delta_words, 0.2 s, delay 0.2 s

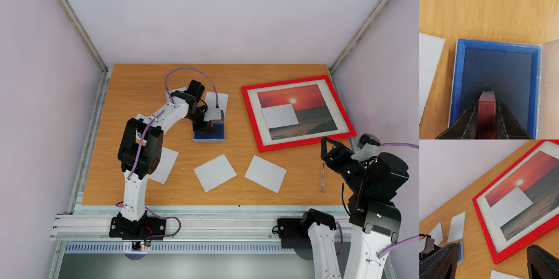R 372 612 258, -9 44 89, 81 55 -19, 54. L 10 845 438, 49 87 2, 8 -2 -100, 10. Camera 891, 1 91 41, 100 -1 0

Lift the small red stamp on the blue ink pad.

R right 0 tipaway 0 open 1 L left 1 down 2 tipleft 1 close 7
